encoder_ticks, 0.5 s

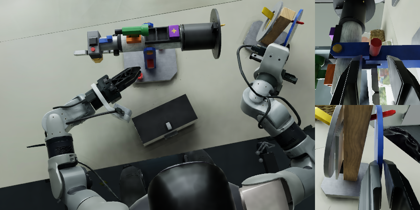R joints -12 -52 14 -22 61 24 -72, 320 -327 119, 70 -67 -23, -63 -74 23, 5. L joints -36 34 -7 31 64 -69 6, 328 38 120, 38 -92 -2, 1 3 -100, 28. Camera 77 42 933, 20 -4 -98, -21 -98 0
1910,1453,2205,1799,2737,2317,1227,5,1641,2439,1973,2401,2776,1265,2121,28

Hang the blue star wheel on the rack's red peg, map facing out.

1910,1454,2203,1798,2738,2317,1228,20,1641,2439,1973,2401,2776,1265,2121,29
